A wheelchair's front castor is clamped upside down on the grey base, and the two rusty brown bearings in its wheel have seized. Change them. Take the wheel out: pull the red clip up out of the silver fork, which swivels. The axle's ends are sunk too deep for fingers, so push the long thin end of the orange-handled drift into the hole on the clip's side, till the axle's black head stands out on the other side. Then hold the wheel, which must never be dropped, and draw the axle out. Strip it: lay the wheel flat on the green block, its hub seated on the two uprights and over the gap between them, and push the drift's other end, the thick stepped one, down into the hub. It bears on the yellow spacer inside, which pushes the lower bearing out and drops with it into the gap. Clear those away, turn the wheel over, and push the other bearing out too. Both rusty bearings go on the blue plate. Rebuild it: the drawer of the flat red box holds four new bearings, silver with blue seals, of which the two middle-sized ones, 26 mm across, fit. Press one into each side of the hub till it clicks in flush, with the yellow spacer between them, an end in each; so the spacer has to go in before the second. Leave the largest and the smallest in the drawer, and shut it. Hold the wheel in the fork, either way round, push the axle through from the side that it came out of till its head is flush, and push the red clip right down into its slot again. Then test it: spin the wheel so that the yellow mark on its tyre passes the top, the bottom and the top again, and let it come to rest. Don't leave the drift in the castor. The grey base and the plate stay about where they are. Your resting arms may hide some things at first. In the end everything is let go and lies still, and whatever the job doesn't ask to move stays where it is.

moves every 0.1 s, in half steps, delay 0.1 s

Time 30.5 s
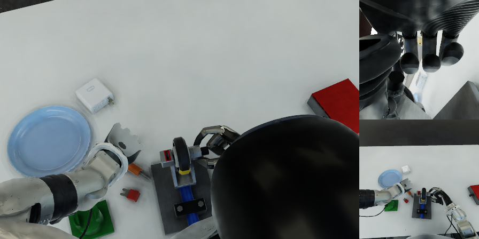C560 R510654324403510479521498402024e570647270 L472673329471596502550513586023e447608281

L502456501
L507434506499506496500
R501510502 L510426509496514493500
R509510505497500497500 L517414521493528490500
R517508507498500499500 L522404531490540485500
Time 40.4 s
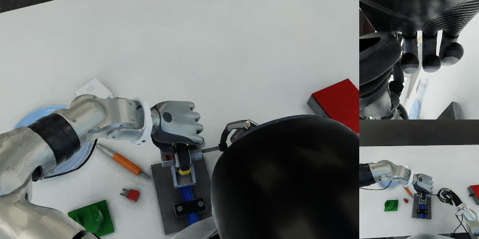C560 R521654327403506477523500403014e576645271 L502645322500600501597500524020e451596288

L501486496
L501486498
L501488498
L501486496
L501484496
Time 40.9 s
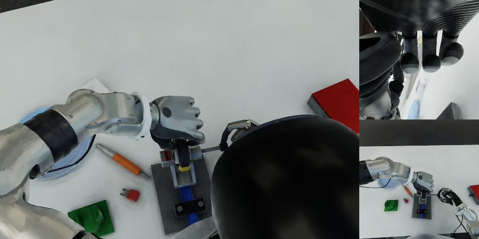C560 R522654327403506478522499403014e576644271 L502642323500600501597500524020e451594287

L501486498
L503486497
L501486498
L501488498
L501488496
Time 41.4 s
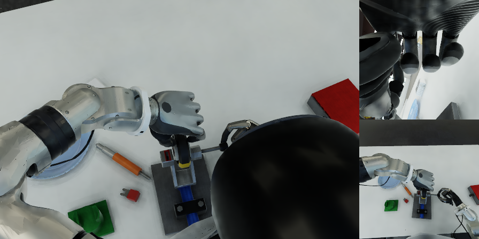C560 R522654327403506478522499403014e576644271 L502639323500600501597500524020e451592287

L501486496
L501486498
L501486498
L501484496
L501486498
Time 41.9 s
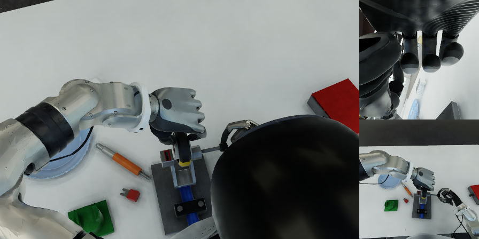C560 R522654327403506477523499403014e576644271 L502636322500600501597500523020e451591286

L501486498
L501486498
L500486500
L500492500
hold
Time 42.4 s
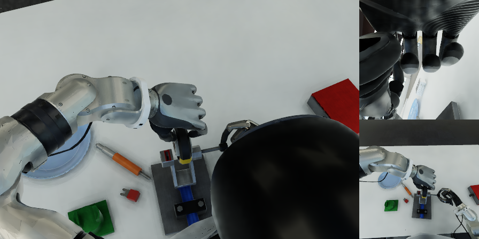C560 R522654327403506477523499403014e576644271 L503633322500600501597500523020e451589286

hold
hold
R494498498501502498490
R490496497502502494490
R490504497500502500490
R492512498497500510490
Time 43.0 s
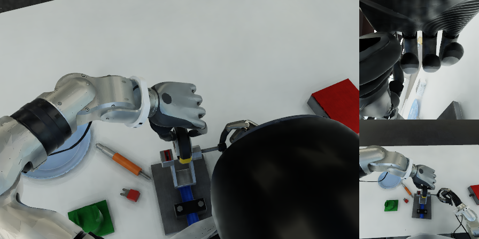C560 R521653326403507478522499402014e576645271 L503633322500600500597500524020e451589286

R496518499495500517490
R498518499495500519490
R500516500496500513490
R500512500498500506490
R500508500
